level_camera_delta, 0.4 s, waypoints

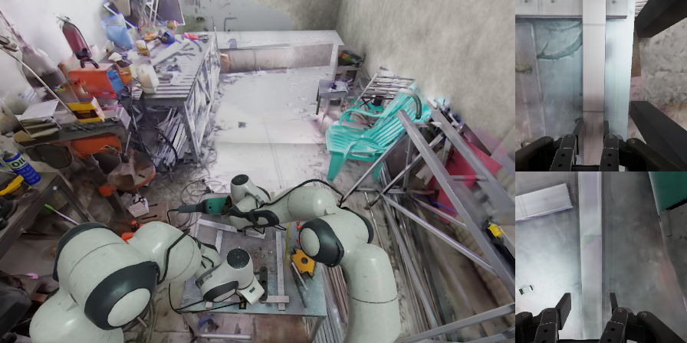R -79 1073 667, 1 100 0, 25 0 97, 49. L -71 1078 354, 0 100 -1, -2 -1 -100, 26. Camera 1107, -1 71 70, 100 2 0

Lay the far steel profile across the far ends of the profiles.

R500500500500500500501 L499498501501500500474
